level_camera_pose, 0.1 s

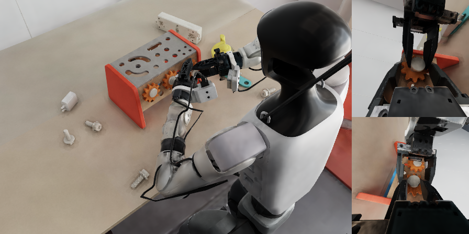R 57 660 696, -97 17 -19, -15 -98 -10, 25. L 46 659 707, 25 -5 97, 25 97 -2, 53. Camera 780, 0 78 62, 100 0 0
R514665424403517481485402490025 L511665427525495597525597498053

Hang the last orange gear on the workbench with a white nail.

R515666424403518481484402490009 L511665427525495597525597498067
